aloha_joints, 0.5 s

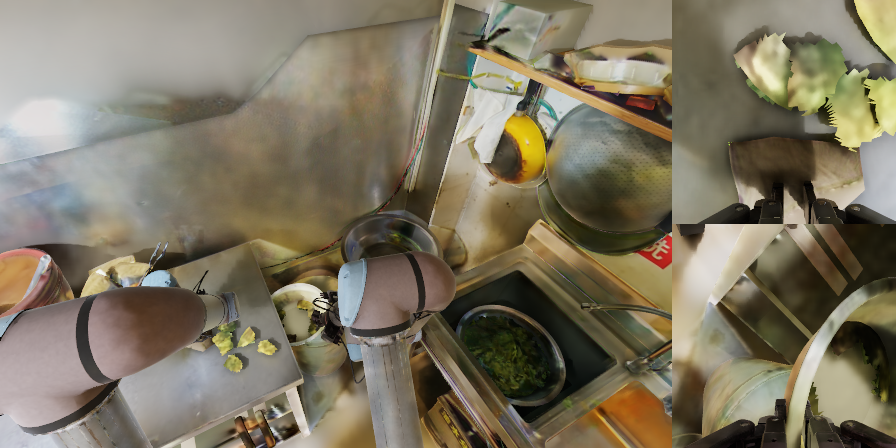R joints 102 -40 119 -185 -68 39, 501 116 -104, 17 41 -90, 35 83 44, 14. L joints 109 -67 125 -148 -90 -100, 408 510 18, 0 1 -100, -87 -49 -1, 18. Camera -50 37 1018, 70 2 -72, 2 -100 -1
[1.902, -1.174, 2.176, -2.575, -1.577, -1.745, 0.20, 1.788, -0.697, 2.076, -3.222, -1.192, 0.678, 0.16]

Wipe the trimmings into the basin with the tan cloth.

[1.817, -1.163, 2.163, -2.570, -1.575, -1.784, 0.20, 1.788, -0.697, 2.076, -3.222, -1.192, 0.678, 0.00]
